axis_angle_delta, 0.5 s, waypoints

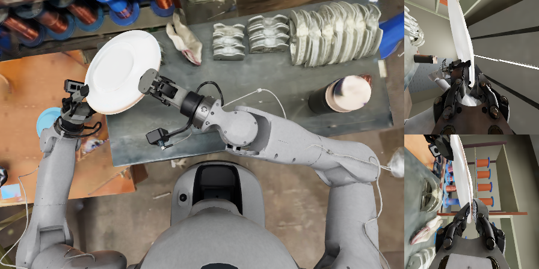R 434 173 373, 47 88 -1, 5 -1 100, 4. L 425 338 322, 55 -69 46, 6 58 81, 4. Camera 303 1 836, 1 8 -100, 0 -100 -8

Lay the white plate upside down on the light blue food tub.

right position: 0.0 0.0 0.1; rotation: -0.98 -0.15 0.09 0.3; gripper: 3.6
left position: 0.0 0.0 0.0; rotation: 0.89 0.30 -0.34 0.1; gripper: 0.0
